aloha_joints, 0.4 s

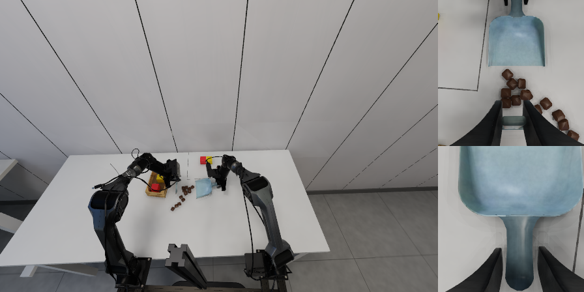R joints 23 134 -99 17 57 -85, 411 -78 33, -4 26 -97, 99 14 0, 33. L joints -5 111 -82 -36 60 95, 395 142 146, 8 -53 -84, -99 -12 -3, 19. Camera -119 -59 967, 67 -3 -74, -4 -100 0
[-0.092, 1.936, -1.426, -0.637, 1.053, 1.653, 0.19, 0.400, 2.347, -1.725, 0.305, 1.002, -1.488, 0.33]

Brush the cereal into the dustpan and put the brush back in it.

[-0.083, 1.939, -1.422, -0.651, 1.079, 1.669, 0.00, 0.400, 2.347, -1.725, 0.305, 1.002, -1.488, 0.00]
